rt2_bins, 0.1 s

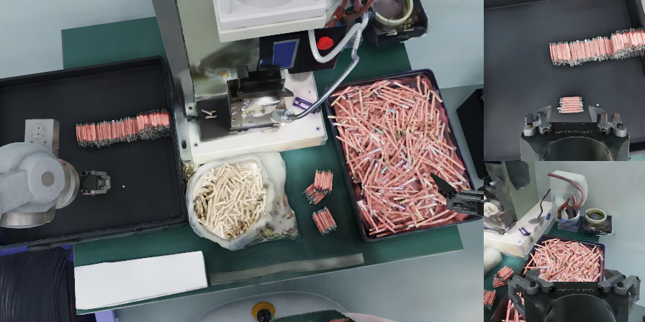R 303 -332 169, 78 24 -57, 29 -96 0, 102. L 391 301 81, 25 -3 -97, -15 -99 -1, 64. Camera 100 65 1012, 29 -5 -95, -16 -99 0

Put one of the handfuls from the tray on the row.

0 128 128 128 128 128 128 0 126 128 128 129 128 132 91
